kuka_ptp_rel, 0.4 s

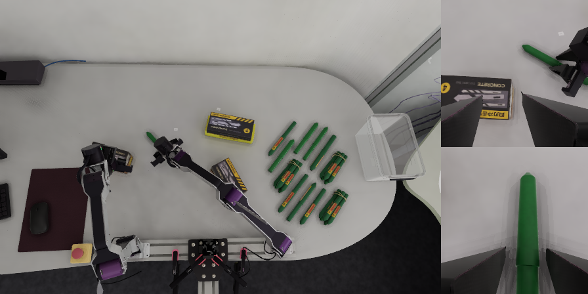R joints 50 159 138 -29 6 6, 440 209 19, 48 42 -77, 68 -74 1, 39. L joints 14 76 67 -47 8 26, 334 353 224, 58 2 -81, -17 -97 -15, 37. Camera -7 14 1301, 33 -6 -94, -2 -100 5

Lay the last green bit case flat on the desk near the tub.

R: PTP_REL {A1 0.04, A2 0.34, A3 0.87, A4 -0.79, A5 0.07, A6 0.08}
R: GRIP(0.0)
